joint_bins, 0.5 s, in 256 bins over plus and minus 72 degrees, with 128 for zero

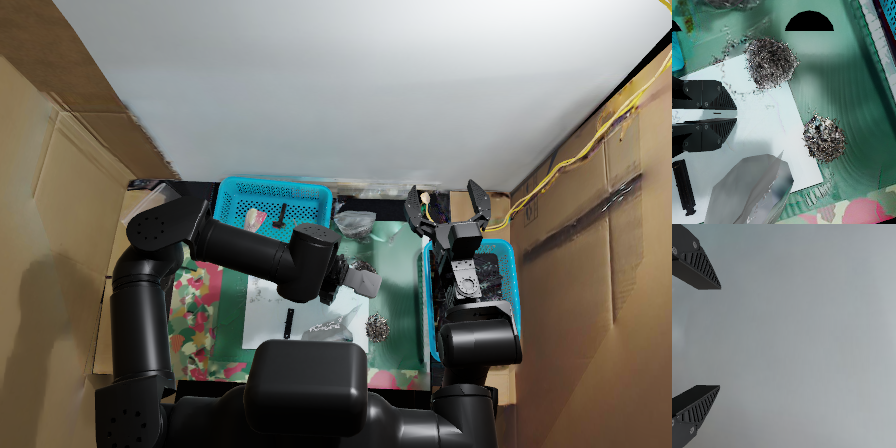R joints 6 -8 -12 -160 -17 72 4, 482 -242 278, 96 13 -24, 13 -99 1, 108. L joints -86 17 -99 -119 48 80 -31, 286 -22 32, -2 -3 -100, -94 34 0, 11. Camera 80 -49 1229, 30 2 -95, 3 -100 -1

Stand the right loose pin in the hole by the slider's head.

128 128 128 128 128 128 128 255 125 127 123 131 135 122 135 28
